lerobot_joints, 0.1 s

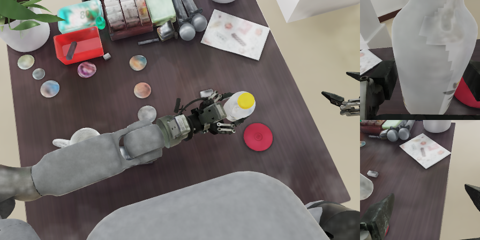R joints -136 53 112 122 55 -31 -49, 296 -457 214, 75 30 -58, 37 -93 -1, 88. L joints 5 -59 60 -115 -43 11 -2, 329 -237 129, 17 -95 -27, -98 -13 -18, 66. Camera 93 5 892, 30 -8 -95, -27 -96 0
{"right_j1.pos": -136.5, "right_j2.pos": 52.5, "right_j3.pos": 112.0, "right_j4.pos": 121.9, "right_j5.pos": 55.4, "right_j6.pos": -31.5, "right_j7.pos": -48.9, "right_grip.pos": 100, "left_j1.pos": 5.3, "left_j2.pos": -59.4, "left_j3.pos": 60.4, "left_j4.pos": -114.7, "left_j5.pos": -43.1, "left_j6.pos": 11.1, "left_j7.pos": -2.0, "left_grip.pos": 75}

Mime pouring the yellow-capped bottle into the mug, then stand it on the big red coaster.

{"right_j1.pos": -136.5, "right_j2.pos": 52.5, "right_j3.pos": 112.0, "right_j4.pos": 121.9, "right_j5.pos": 55.4, "right_j6.pos": -31.5, "right_j7.pos": -48.9, "right_grip.pos": 100, "left_j1.pos": 4.3, "left_j2.pos": -67.2, "left_j3.pos": 63.7, "left_j4.pos": -113.0, "left_j5.pos": -50.6, "left_j6.pos": 14.7, "left_j7.pos": -5.0, "left_grip.pos": 29}
